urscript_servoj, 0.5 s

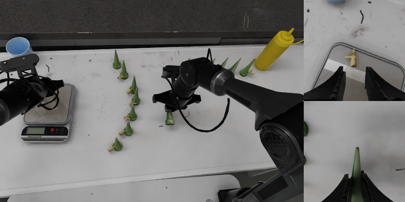R joints 23 104 -62 10 49 18, 296 -135 64, 4 14 -99, 2 -99 -14, 13. L joints -16 93 -46 42 23 -72, 371 263 83, 54 16 -83, 28 -96 0, 25. Camera 2 5 718, 44 -11 -89, -8 -99 9
servoj([0.4096, 1.8104, -1.0896, 0.1760, 0.8586, 0.3070]) # right
rq_move(223) # right
servoj([-0.2784, 1.6198, -0.7959, 0.7268, 0.3947, -1.2608]) # left
rq_move(191) # left

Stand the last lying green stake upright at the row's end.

servoj([0.3851, 1.6253, -0.8255, 0.1758, 0.3145, 0.2215]) # right
rq_move(255) # right
rq_move(193) # left
